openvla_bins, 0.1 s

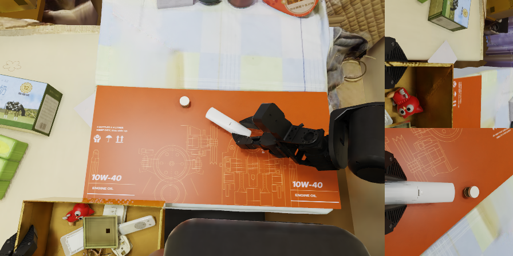R 139 7 715, -46 -10 88, 55 -81 19, 36. L -389 251 597, 5 -53 85, 100 5 -3, 4. Camera 776, 0 -24 -97

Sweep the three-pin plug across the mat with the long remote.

131 123 129 128 129 131 0 128 116 131 128 127 128 0
